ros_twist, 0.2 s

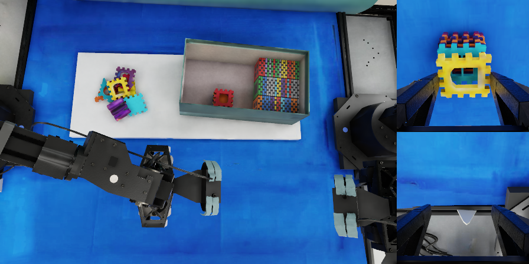R -162 -345 125, 0 -2 -100, 100 -1 0, 58. L -132 61 60, 0 -2 -100, -100 2 0, 47. Camera -130 10 655, 20 -5 -98, 1 -100 6

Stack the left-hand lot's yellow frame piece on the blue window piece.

right_twist: {linear: {x: 0.000, y: 0.000, z: 0.000}, angular: {x: 0.00, y: 0.00, z: 0.00}}
right_gripper: {position: 0.058}
left_twist: {linear: {x: 0.002, y: -0.001, z: -0.002}, angular: {x: 0.00, y: 0.00, z: 0.00}}
left_gripper: {position: 0.040}
